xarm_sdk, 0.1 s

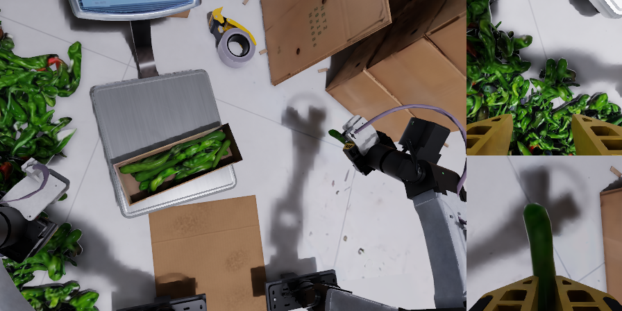R 382 -307 220, 41 0 -91, 62 -73 28, 9. L 279 398 269, 0 1 -100, -62 -78 0, 44. Camera 314 177 851, 9 -26 -96, -9 -96 25
right.set_servo_cartesian([381.6, -307.4, 219.8, 162.7, -17.6, 45.6])
right.set_gripper_position(80)
left.set_servo_cartesian([278.5, 397.8, 268.7, -179.8, 0.3, -38.4])
left.set_gripper_position(394)

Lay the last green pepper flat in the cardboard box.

right.set_servo_cartesian([378.5, -273.3, 225.1, 165.2, -15.1, 49.5])
right.set_gripper_position(56)
left.set_servo_cartesian([278.6, 397.6, 268.8, -179.7, 0.2, -38.4])
